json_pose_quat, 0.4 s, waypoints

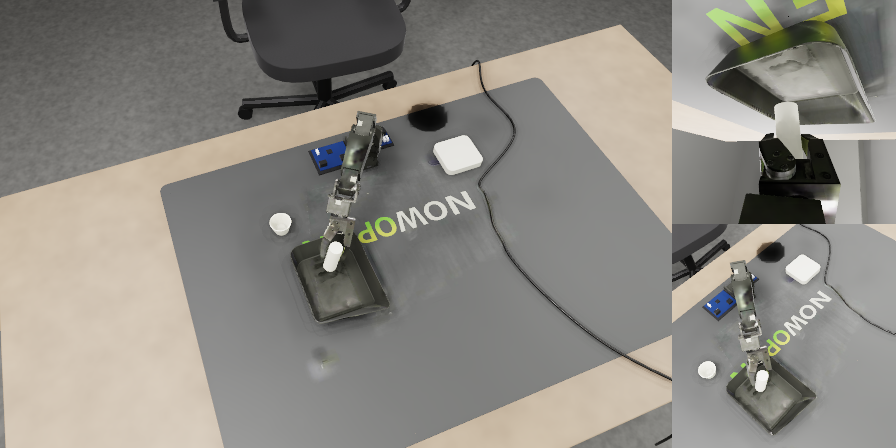R 187 -141 73, 61 -44 -66, 52 85 -9, 21. Camera 546 -269 763, -50 19 -85, 36 93 0
{"arm": {"position": [0.187, -0.141, 0.073], "rotation": [0.385, 0.226, 0.882, -0.151], "gripper": 0.021}}

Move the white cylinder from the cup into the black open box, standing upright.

{"arm": {"position": [0.189, -0.134, 0.050], "rotation": [0.410, 0.308, 0.852, -0.104], "gripper": 0.000}}
